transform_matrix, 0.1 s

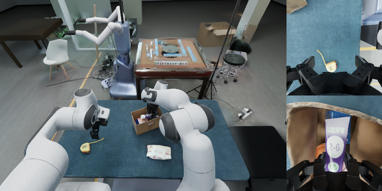R 593 -53 125, -16 26 -95, -85 -52 0, 37. L 330 255 324, 0 3 -100, -100 2 0, 85. Camera -108 -36 1072, 70 3 -71, 2 -100 -3
right matrix: 0.498 -0.853 -0.155 0.593 -0.812 -0.522 0.263 -0.053 -0.305 -0.005 -0.952 0.125; gripper: 0.037
left matrix: -0.024 -1.000 0.005 0.330 -0.999 0.024 0.027 0.255 -0.028 -0.004 -1.000 0.324; gripper: 0.085

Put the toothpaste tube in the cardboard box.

right matrix: 0.495 -0.853 -0.164 0.592 -0.812 -0.522 0.263 -0.053 -0.310 0.003 -0.951 0.126; gripper: 0.048
